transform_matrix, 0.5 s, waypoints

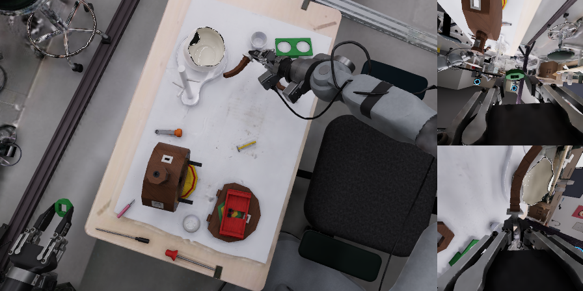R 570 -622 103, 78 -8 -62, 62 12 77, 12. L 623 -2 362, 34 -84 -43, 84 47 -27, 37. Camera 399 -233 1037, 8 -11 -99, -78 -62 1
right matrix: -0.010 0.621 0.783 0.570 0.990 0.118 -0.082 -0.622 -0.143 0.775 -0.616 0.103; gripper: 0.012
left matrix: -0.427 0.839 0.338 0.623 0.267 0.474 -0.839 -0.002 -0.864 -0.268 -0.427 0.362; gripper: 0.037

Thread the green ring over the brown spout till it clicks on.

right matrix: -0.046 0.597 0.801 0.566 0.991 0.128 -0.039 -0.604 -0.126 0.792 -0.598 0.096; gripper: 0.000
left matrix: -0.480 0.823 0.303 0.603 0.300 0.478 -0.825 0.006 -0.824 -0.305 -0.477 0.336; gripper: 0.000
